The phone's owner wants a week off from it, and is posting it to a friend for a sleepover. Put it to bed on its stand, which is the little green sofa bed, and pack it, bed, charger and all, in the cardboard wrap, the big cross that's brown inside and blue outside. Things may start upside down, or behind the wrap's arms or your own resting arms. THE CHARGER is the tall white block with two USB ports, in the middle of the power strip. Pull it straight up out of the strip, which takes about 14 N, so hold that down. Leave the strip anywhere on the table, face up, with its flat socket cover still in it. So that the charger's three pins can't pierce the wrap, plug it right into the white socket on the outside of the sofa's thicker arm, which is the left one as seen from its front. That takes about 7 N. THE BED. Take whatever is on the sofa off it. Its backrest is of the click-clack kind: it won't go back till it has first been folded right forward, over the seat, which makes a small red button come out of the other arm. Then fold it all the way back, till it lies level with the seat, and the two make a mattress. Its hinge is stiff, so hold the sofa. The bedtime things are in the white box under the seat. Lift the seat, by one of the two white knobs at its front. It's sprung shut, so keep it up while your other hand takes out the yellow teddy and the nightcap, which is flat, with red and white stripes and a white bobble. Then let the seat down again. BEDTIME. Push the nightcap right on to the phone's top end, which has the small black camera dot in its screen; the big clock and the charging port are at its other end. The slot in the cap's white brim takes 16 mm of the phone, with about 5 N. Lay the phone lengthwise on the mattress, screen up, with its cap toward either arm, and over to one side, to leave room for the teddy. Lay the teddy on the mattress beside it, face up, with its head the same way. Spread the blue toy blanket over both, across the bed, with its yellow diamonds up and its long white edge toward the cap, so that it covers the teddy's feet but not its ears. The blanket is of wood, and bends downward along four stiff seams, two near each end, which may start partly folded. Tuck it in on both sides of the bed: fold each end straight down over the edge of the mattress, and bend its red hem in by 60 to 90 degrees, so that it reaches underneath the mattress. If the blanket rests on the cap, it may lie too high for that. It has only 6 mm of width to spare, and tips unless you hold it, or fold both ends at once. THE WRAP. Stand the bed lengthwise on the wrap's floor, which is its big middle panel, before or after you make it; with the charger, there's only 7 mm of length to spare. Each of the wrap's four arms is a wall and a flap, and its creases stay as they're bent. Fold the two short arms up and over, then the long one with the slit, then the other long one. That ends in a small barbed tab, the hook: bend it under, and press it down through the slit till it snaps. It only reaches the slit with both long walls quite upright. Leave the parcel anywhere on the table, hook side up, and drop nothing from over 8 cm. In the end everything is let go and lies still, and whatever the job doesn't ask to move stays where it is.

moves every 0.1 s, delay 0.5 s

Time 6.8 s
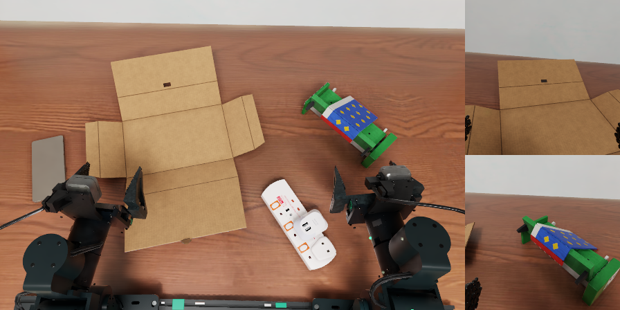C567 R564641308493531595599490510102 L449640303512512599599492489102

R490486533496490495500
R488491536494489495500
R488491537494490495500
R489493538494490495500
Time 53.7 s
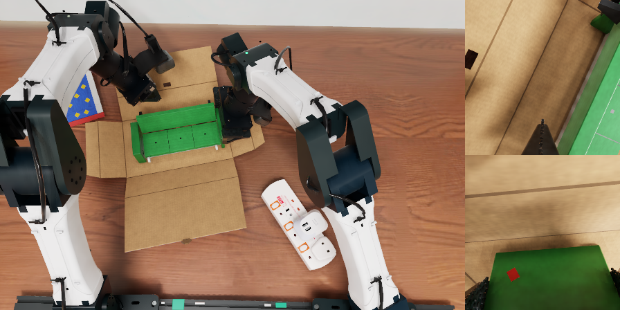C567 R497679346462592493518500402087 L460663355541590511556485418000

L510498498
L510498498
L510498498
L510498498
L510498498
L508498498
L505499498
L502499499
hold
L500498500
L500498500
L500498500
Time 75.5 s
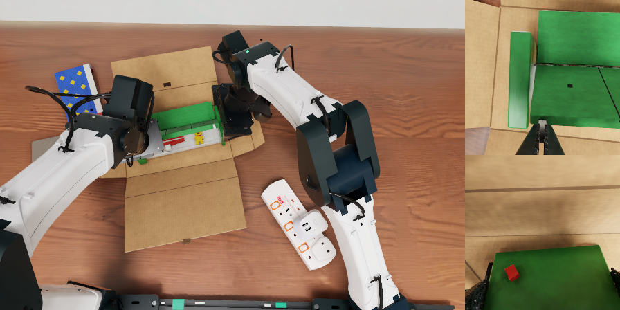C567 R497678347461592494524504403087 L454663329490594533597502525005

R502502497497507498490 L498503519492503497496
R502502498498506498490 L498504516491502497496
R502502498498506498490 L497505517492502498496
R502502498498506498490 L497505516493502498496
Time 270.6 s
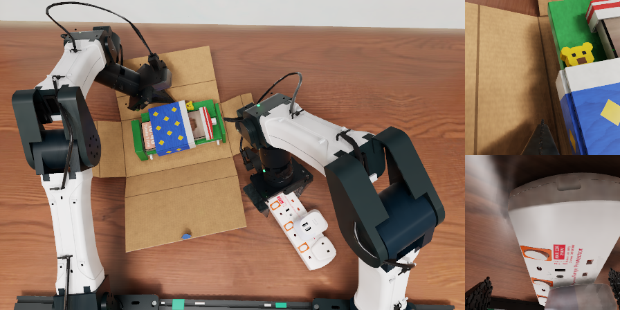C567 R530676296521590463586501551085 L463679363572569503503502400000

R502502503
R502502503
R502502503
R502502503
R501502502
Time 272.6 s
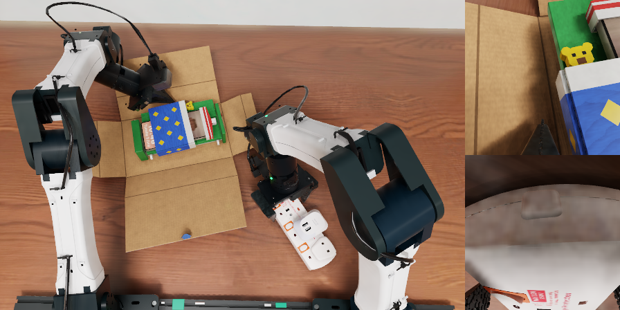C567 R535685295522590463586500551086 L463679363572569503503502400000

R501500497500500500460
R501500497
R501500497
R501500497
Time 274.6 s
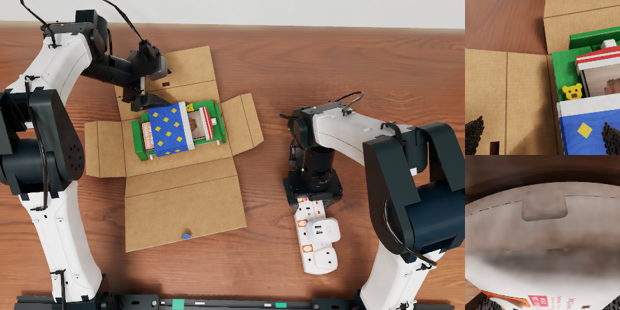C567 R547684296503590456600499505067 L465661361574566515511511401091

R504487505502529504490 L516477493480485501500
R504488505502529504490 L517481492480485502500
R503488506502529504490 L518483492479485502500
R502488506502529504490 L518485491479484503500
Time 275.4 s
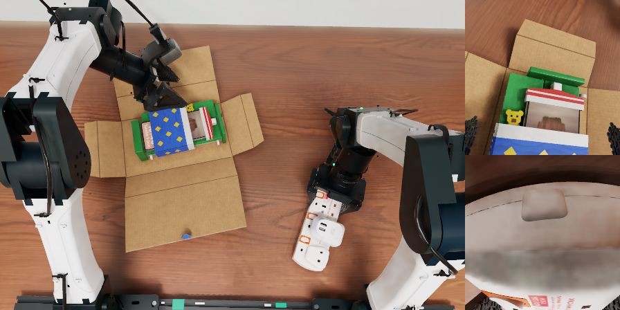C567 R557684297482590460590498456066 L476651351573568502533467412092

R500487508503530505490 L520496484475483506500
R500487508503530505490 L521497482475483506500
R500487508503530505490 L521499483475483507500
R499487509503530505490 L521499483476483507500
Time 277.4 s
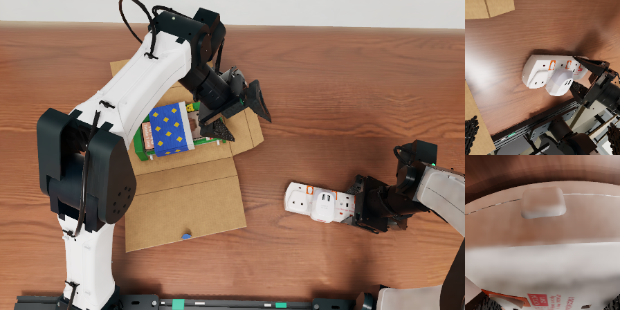C567 R569684296461591513470501405066 L515646325561574472580444522092

R497502501498509503490 L533526489480479516500
R497502499498505503490 L535529490480479517500
R497502498498504502490 L536530489480479517500
R497502498498503502490 L536533489482479517500
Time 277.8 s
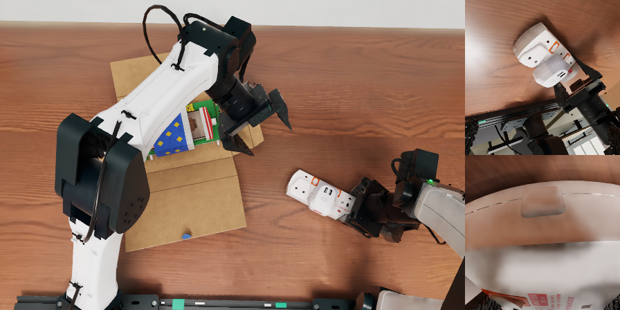C567 R569685297464590524447501415066 L525647320558575468579458544092

R497502498498503502490 L534533490484481516500
R497502498498503502490 L527530493487483514500
R497502498498503502490 L518532497491487511500
R497502498498503502490 L512532498493490509500
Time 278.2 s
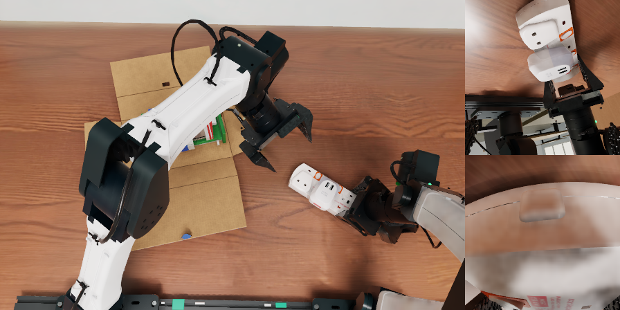C567 R569685298464590526442501419066 L536652314553576463575478563092

R497502498498503502490 L507533497494493509500
R497502498498502502490 L504537494494495509500
R497502498498502502490 L503538494494496509500
R497502498498502502490 L501536494495497509500
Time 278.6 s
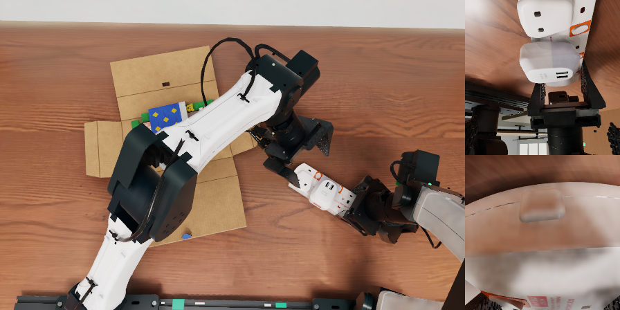C567 R569685298464590526442501419066 L546657309551576461567494574092

R496502498498502502490 L500533496496497508500
R496502498498502502490 L501532497497498506500
R497502498498502502490 L503531497497498505500
R497502498498502502490 L504531497497498505500
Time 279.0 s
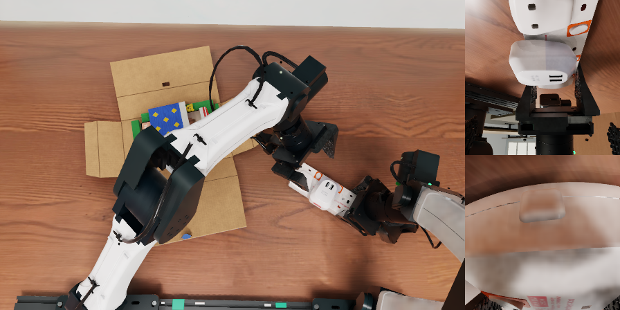C567 R569685298464590526442501419066 L549660309552576461563497577092

R497502498498502502490 L503529496497498505500
R497502498498502502490 L500528496497499506500
R497502498498502502490 L499526496496499506500
R497502498498502502490 L499525497497499506500
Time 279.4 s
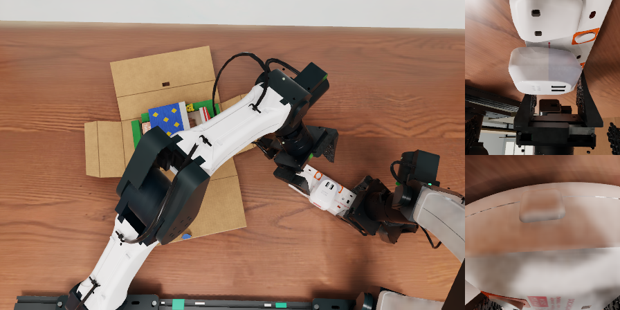C567 R569685298464590526441501419066 L549662308552576461562497578092

R497502498498502502490 L499525497497499506500
R498502497 L499525497497499506500
R497502497 L499525497497499506500
R497502497 L498525497497499506500
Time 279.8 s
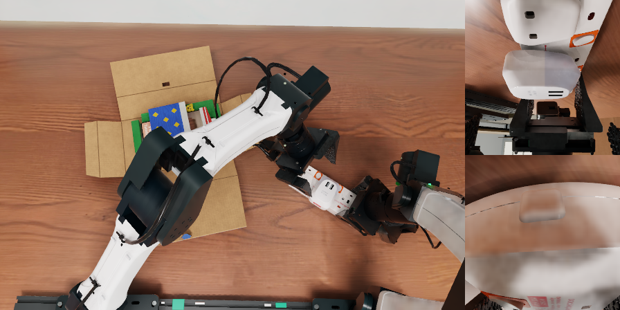C567 R569685298464590526441501419066 L550664308552576462562497578092

R497502497 L498521498498499505500
R498502497 L499512500499499503500
R498502497 L500506501
R498501497 L500506501
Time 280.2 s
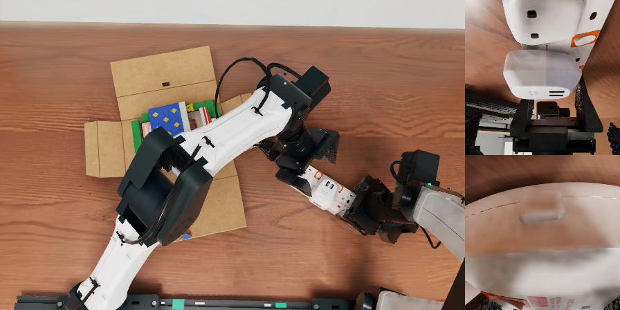C567 R569685298464589527441500419066 L551665308552576461562498578092

R497502497 L500506501
R497502497 L500506501
R498502497 L500506501
R498502497 L499505501
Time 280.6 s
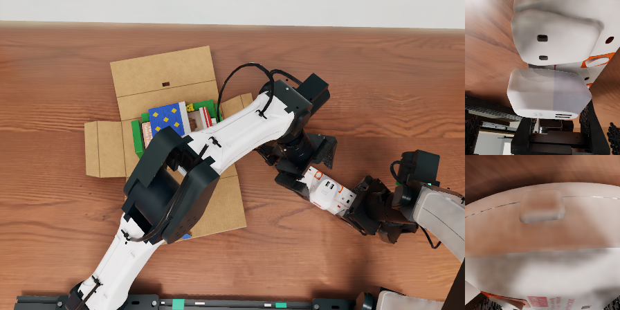C567 R569685298464589527441500419066 L550668307550577460562501579092

R497502497 L500504501
R497502497
R498502497
R498502497
R497502497
R497502497 L504505499501499501500
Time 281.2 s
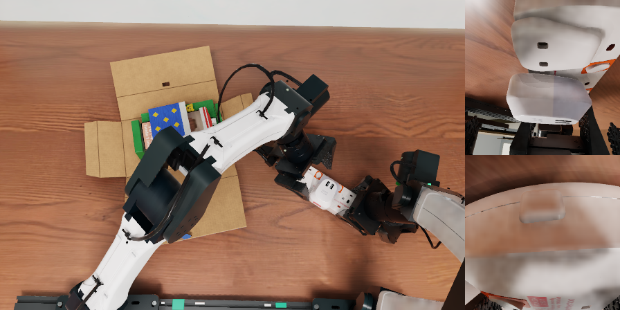C567 R569685299464589527441500419066 L550670307549577460561502579092

R498502497 L508510498501498501500
R498502497 L506510497
R498502497 L503513494498498503500
R497502497 L502513496498498503500
R497502497 L503513496
R498502497 L502511495
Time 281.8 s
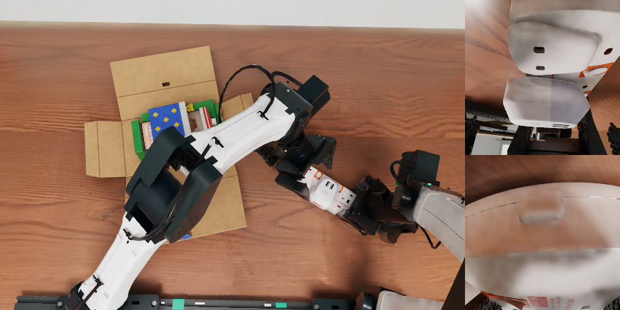C567 R569685299464589527441500420066 L552671308550578462561500579092

R498502497 L501510495
R498502497 L501509495
R498501497 L502510496
R498501497 L502511495
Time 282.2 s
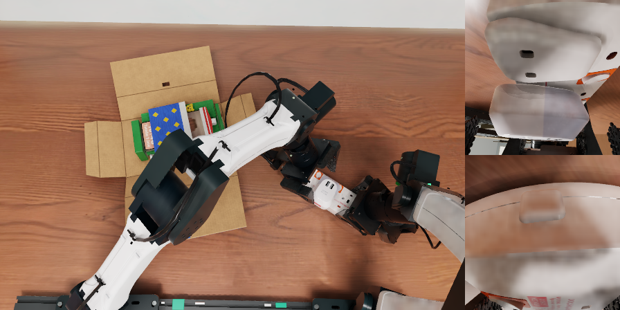C567 R569685299464589527441500420066 L554674306549578462560501580092

R497502497 L500508496
R497502497 L498505497
R498502497 L498503499
R498502497 L498503499
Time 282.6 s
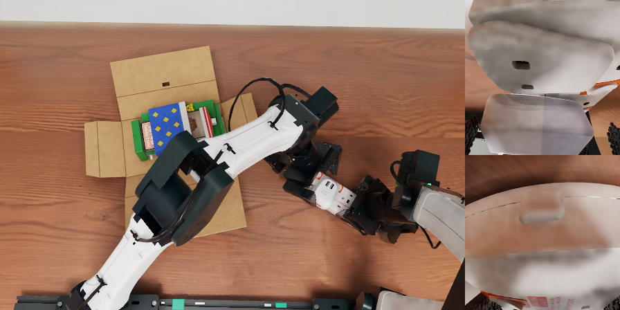C567 R569685299464589527441500420066 L555676305549579462560501580092

R498502497 L498503499
R497502497 L498503499
R497502497 L498503499
R498502497 L498502499
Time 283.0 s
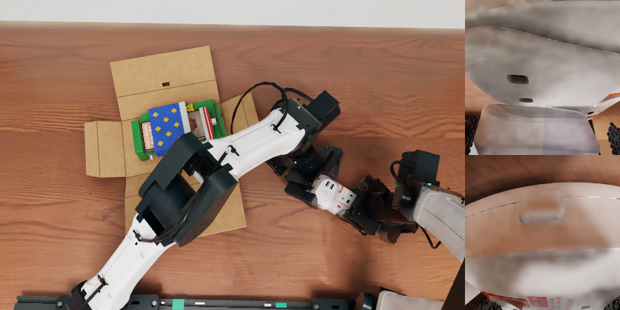C567 R569685299464589527441500420066 L556678305549579462559502580092

R498502497 L498502499
R498502497 L498502499
R498502497 L498501499
R497501497 L499501500
R497502497
R498502497
R498502497 L499500500500500500460
R498502497 L499500500500500500460
R497502497 L499500500500500500460
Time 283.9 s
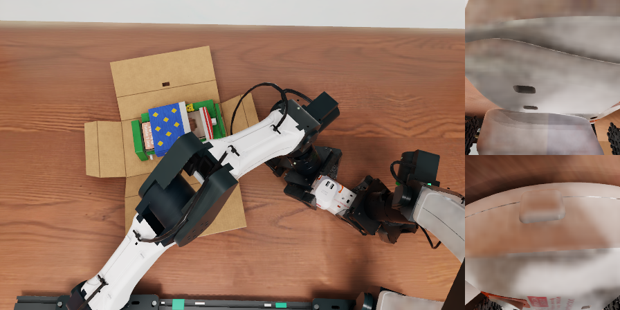C567 R569685299464589527441500420066 L555678304548579462559503580092

R497502497 L499500500501500500460
R498502497 L499500500501500500460
R498502497 L499500500500500500460
R498502497
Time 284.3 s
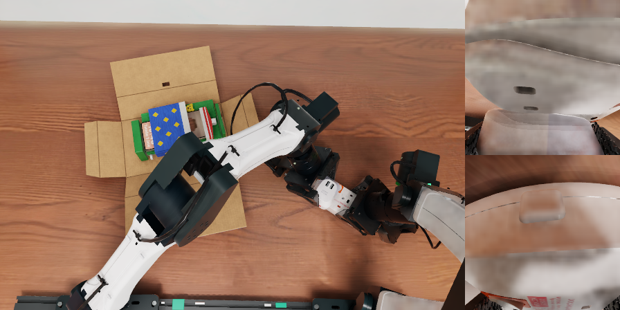C567 R569685299464589527441500420066 L555678304548579461559503580067

R498501497
R498502495498502501490
R499503494497502500490
R500506491495502500490 L504485502502500496490
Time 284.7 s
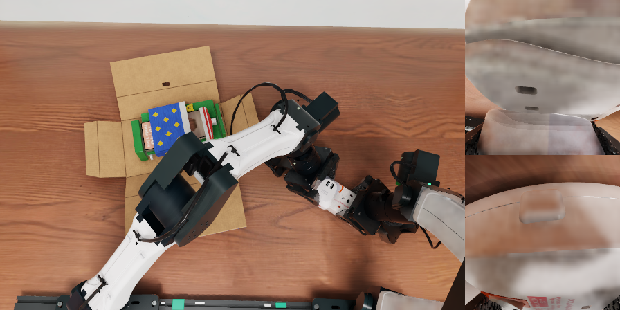C567 R569685299464589527441500420066 L555678304548579462559503580067

R501508488494502499490 L509471504503501492490
R502508488494502498490 L510467504503501491490
R502510486494501498490 L513456506504501488490
R503512484493501497490 L516446506504502485490
R503514483492501497490 L517440507504502483490
R503516482492501496490 L519434507504503482490
R503516481492501496490 L520430506504503481490
R503515481491501496490 L521431506504503480490
R503514482492501496490 L521431505504503480490
R504514483492501496490 L521431505504503481490
R504514483492501496490 L521431505504503481490
R503514483492501496490 L521431505504503481490
R503514483492501496490 L521431505504503480490
R504514483492501496490 L521431505504503481490
R504514482492501496490 L521431505504503481490
R504514482492501496490 L521431505504503481490
R504514483492501496490 L521431505504503480490
R503514482492501496490 L521431505504503480490
R503514483492501496490 L521431505504503481490
R504514483492501496490 L521431505504503481490
R500500500500500500490 L500500500500500500490
hold
R499501497 L500497501
R500502496 L500496502
R500502496 L500497502
R501504493497500499490 L503488503501500497490
R501507490496500498490 L505480504501500494490
R501507491496500498490 L506479505501500494490
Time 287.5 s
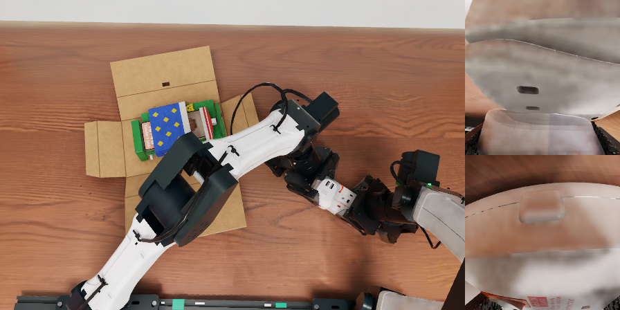C567 R569685299464589527440500420066 L555678304548579462559503580067

R501508489495500498490 L508474505502500493490
R501509487494500498490 L510469505502501491490
R502510486494501498490 L511465506502501490490
R502511486494501497490 L512462506502501489490
R502512485494500497490 L512461506503501489490
R502513483493501497490 L513458506503501488490
R502513482492501497490 L514455507503501487490
R503513482492501497490 L515453507503501487490
R503514482492501496490 L515451508503501486490
R503514483492501496490 L515451507503501486490
R504513483492501496490 L515451507503501486490
R503513483492501496490 L515451507503501486490
R504513483492501496490 L515451507503501486490
R504513483492501496490 L515451507503501486490
R504513483493501496490 L515452507503501486490
R503514483492500496490 L515453507503501487490
R503513483493500496490 L514454506503501487490
R503513483493500496490 L514454506503501487490
R503513483492500496490 L514454506503501487490
R503513483492500496490 L514454506503501487490
R503513483493500496490 L514454506503501487490
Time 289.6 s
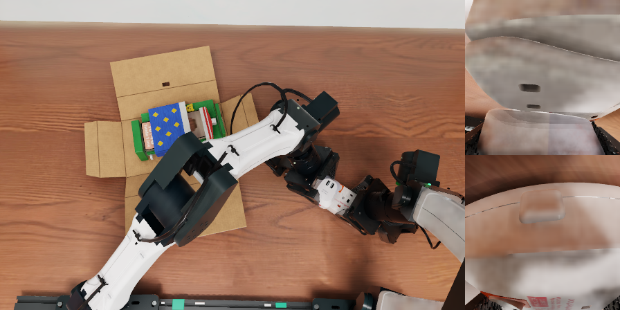C567 R569685299464589527440500420066 L555678305549579462559502580067

R503514482492500496490 L514455505503501487490
R503514482492499496490 L514456504502501488490
R504514481492499496490 L514457503502501488490
R504515479491499495490 L514458502501502488490
R504515479491499495490 L514459502501502488490
R504515479491499495490 L514459501501502488490
R505515479490499495490 L515460501501502487490
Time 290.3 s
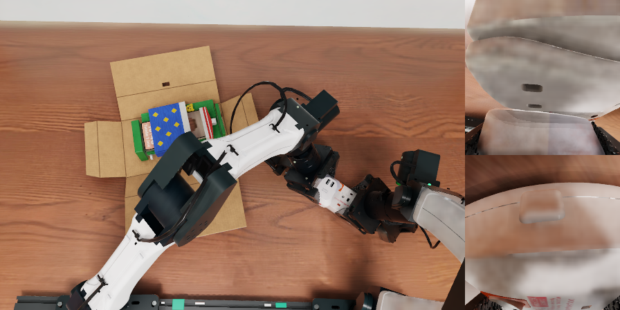C567 R569684300464589529439501420066 L555677305549579463559501581067

R505515478490499495490 L514460501501502487490
R504515478490499495490 L514460500501502487490
R504516477490499495490 L514460500501502487490
R504516477490499495490 L514456500501502488490
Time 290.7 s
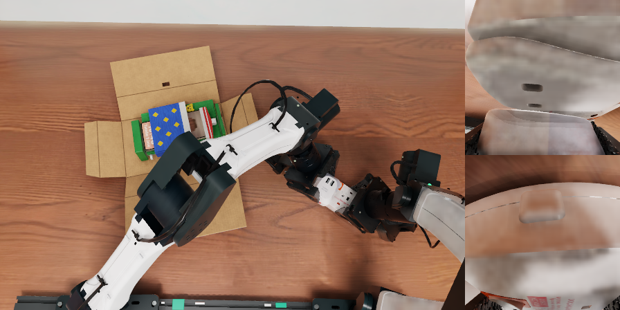C567 R569684300463588530439501421066 L555677306548580463559501581067

R504516477490499495490 L514451500501502488490
R504515478490499495490 L514448501501502487490
R506516478490499494490 L516447500501502486490
R506516478490500493490 L516448500500501486490
R502514479491499496490 L506475499500500494490
R503513479491498496490 L489540494493499511490
R503513480491498496490 L484585496489497521490
R502514479491498496490 L484593498489496524490
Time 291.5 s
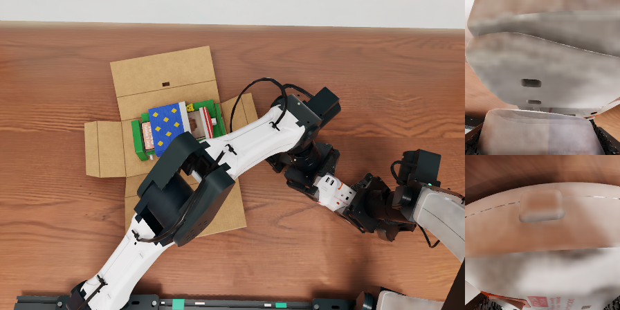C567 R570685300464589529439501421066 L558669306554576463560497580067

R502514478491498496490 L483593499490496524490
R502514478491498496490 L484593499490496524490
R502514478491498496490 L483593499490496524490
R502514479491498496490 L483593499490496524490
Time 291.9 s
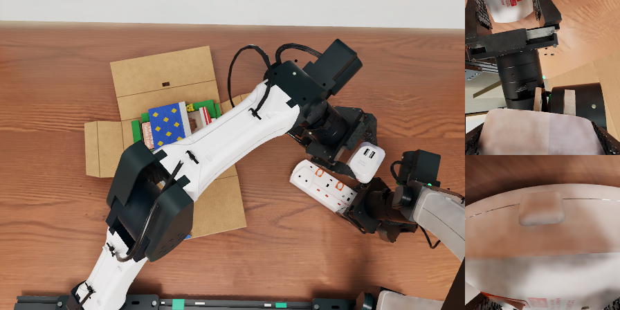C567 R570685300464589529439501421066 L564638307571563467559474577067

R502514479491498496490 L484593499490496524490
R502514479491498496490 L484593499490496524490
R502514478491498496490 L484593499490496524490
R502514478491498496490 L483593499490496524490
R502514479491498496490 L483593499490496524490
R502514479491498496490 L485589500492497522490
R502514479491498496490 L485584500492497521490
R502514479491498496490 L500500500500500500490
R502514479491498496490
R502514478491498496490 L499504501
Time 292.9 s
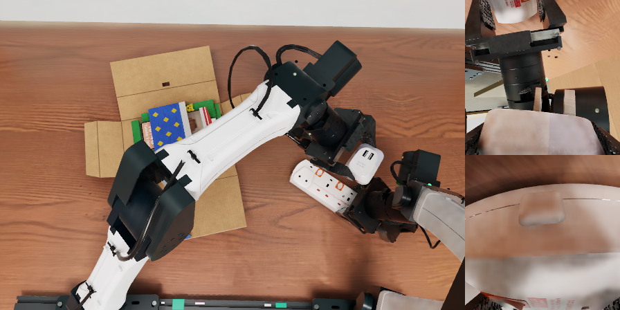C567 R570685300464589529439501421066 L564641307570563466559477577067

R502514478491498496490 L497521503499498506490
R502514479491498496490 L497542505497497510490
R502514479491498496490 L497548506496497512490
R502514478491498496490 L497548506496497512490
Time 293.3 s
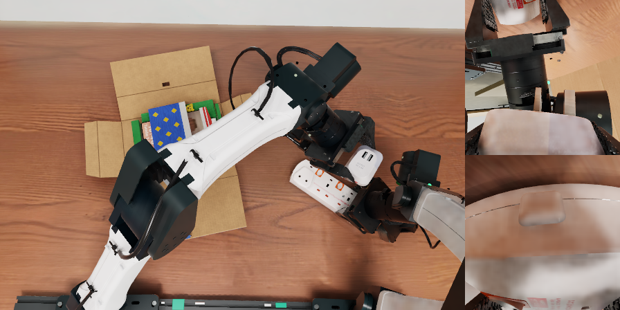C567 R570685300464589529439501421066 L564639306571562465559475577067

R502514478491498496490 L497548506496497512490
R502514479491498496490 L497548506496497512490
R502514479491498496490 L496548506496497512490
R502514479491498496490 L495548507497497512490
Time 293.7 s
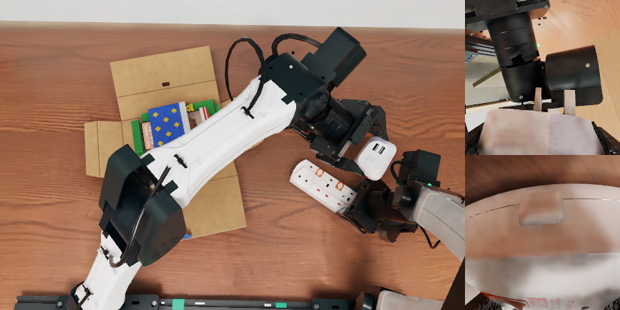C567 R570685300464589529439501421066 L565629305575557466558468575067

R502514479491498496490 L493548510498498511490
R502514479491498496490 L491548512500499510490
R502514478491498496490 L488549514502500510490
R502514478491498496490 L486550515503501509490
R502514479491498496490 L483551516504502509490
R502514479491498496490 L480551518505503509490
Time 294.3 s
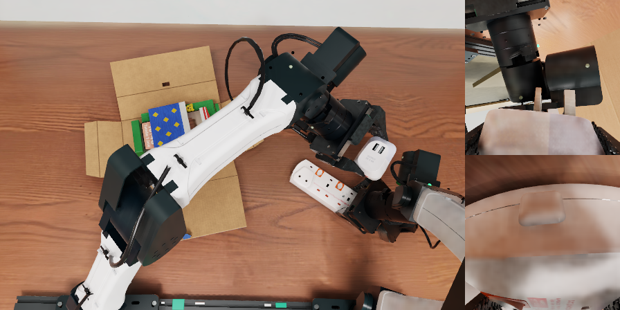C567 R570685300464589529439501421066 L564629306575557466558469575067

R502514479491498496490 L478550518507504508490
R502514478491498496490 L477550519508505507490
R502514478491498496490 L474550519509506507490
R502514479491499496490 L472547520510506506490
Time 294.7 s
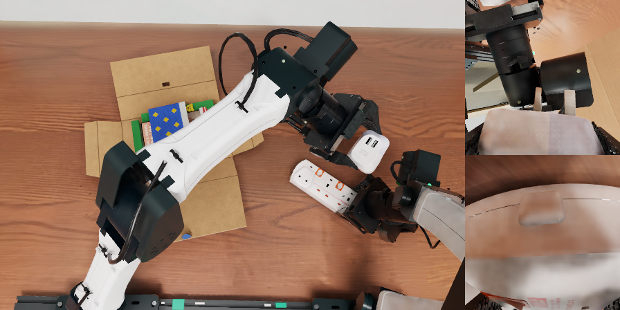C567 R570685300464589529439501421066 L561630310575558468558464573067

R502514479491498496490 L469546520511507506490
R502513479491498496490 L467544519512508506490
R502513479491498496490 L466540519513509505490
R502514479491498496490 L464539518514510504490
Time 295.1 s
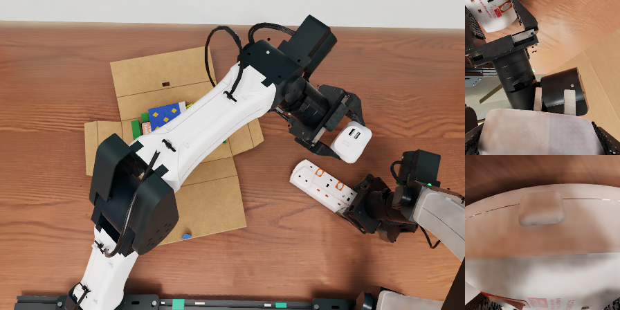C567 R570685300464589529439501421066 L555633316575560472560456567067

R502514478491498496490 L462538517515511504490
R502514478491498496490 L460537516516512503490
R502514479491498496490 L459534515517512503490
R502514479491498496490 L458531513517513502490
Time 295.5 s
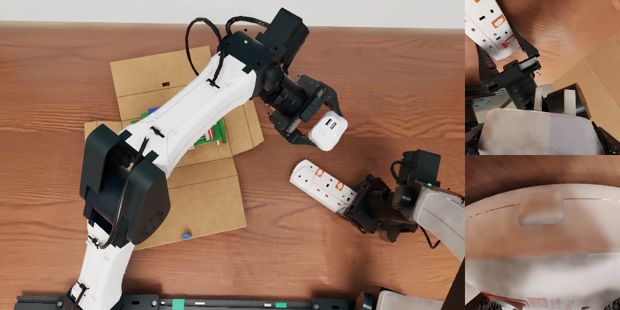C567 R570685300464589529439501421066 L546637324575562476563447557067

R502514479491498496490 L457528511518514502490
R502514478491498496490 L456525510519514501490
R502514478491498496490 L455525509519515501490
R502514479491498496490 L455525507519515502490
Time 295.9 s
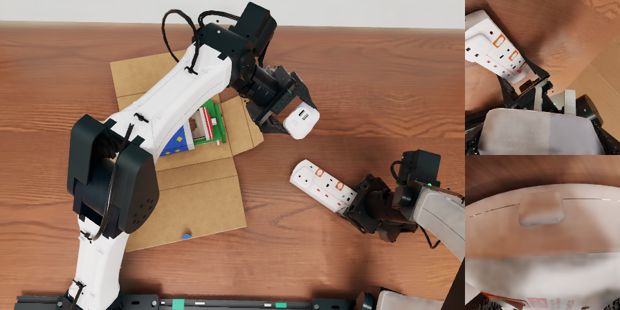C567 R570685300464589529439501421066 L535641331574564480565437542067

R502514479491498496490 L455526506519516502490
R502514479491498496490 L455525503519516502490
R502514479491498496490 L454525502519516501490
R502514479491498496490 L454524500519517501490
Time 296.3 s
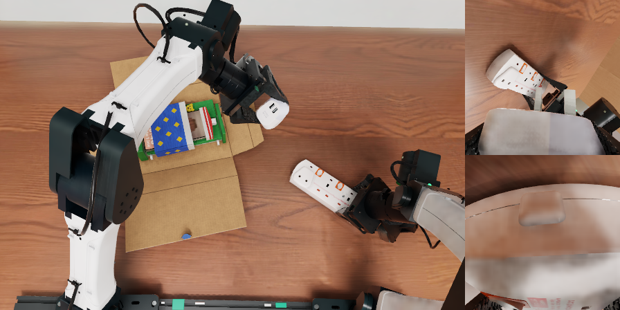C567 R570685300464589529439501421066 L521644338574566486567429523067

R502514478491498496490 L455523498520517501490
R502514478491498496490 L456523496520517501490
R502514479491498496490 L457522494520517502490
R502514479491498496490 L457522493519517502490
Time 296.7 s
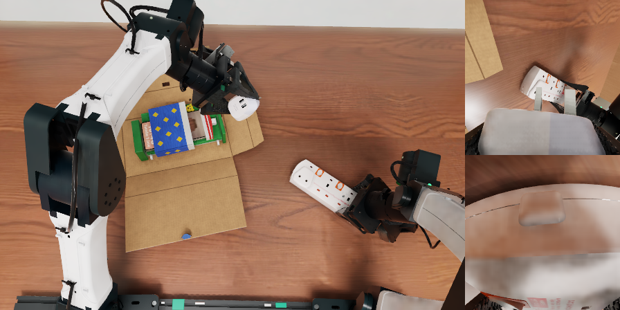C567 R570685300464589529439501421066 L506646342574566491567425500067

R502514479491498496490 L458522491519517502490
R502514478491498496490 L459522490519517502490
R502514478491498496490 L460521488519517502490
R502514479491498496490 L462520487519517502490
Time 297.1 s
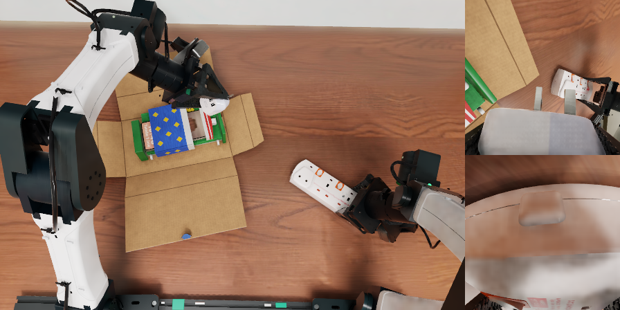C567 R570685300464589529439501421066 L491648345575566497564427476067

R502514479491498496490 L464520485518516502490
R502514479491498496490 L465519484518516502490
R502514479491498496490 L467519483517516501490
R502514479491498496490 L469518482517515501490
